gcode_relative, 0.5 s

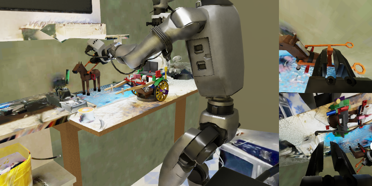R 233 -41 234, -3 -1 -100, 27 96 -2, 14. L 470 136 151, 95 -1 -31, 16 -86 49, 12. Camera -363 749 302, 64 -71 -29, -74 -67 0

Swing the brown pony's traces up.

T1 G91 G1 X0.0 Y0.0 Z0.0 A0.0 B0.0 C0.0 S13.7
T2 G91 G1 X-0.4 Y-0.1 Z-0.3 A0.1 B0.0 C0.1 S24.2
